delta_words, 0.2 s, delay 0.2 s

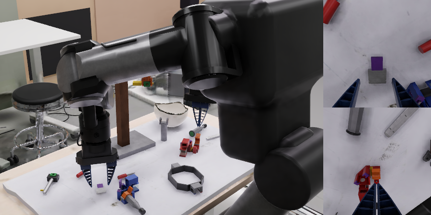R 135 676 1428, -8 96 -25, 96 0 -29, 2. L -188 738 1138, 0 100 1, 97 0 23, 47. Camera 768, 0 40 92, 100 0 0

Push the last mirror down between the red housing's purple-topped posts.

R right 0 close 1 L right 1 down 10 tipaway 0 open 1
